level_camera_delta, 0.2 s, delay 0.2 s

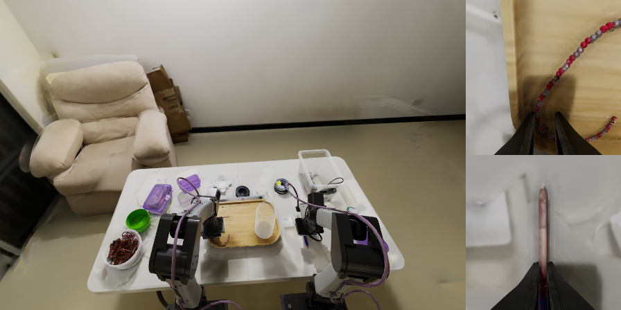R 280 879 399, -2 97 26, 100 1 7, 7. L -111 850 362, 0 100 -3, 99 0 16, 18. Camera 893, -2 71 70, 100 3 0

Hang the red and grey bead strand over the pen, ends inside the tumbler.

R500502496499500500495 L503501497503484500499
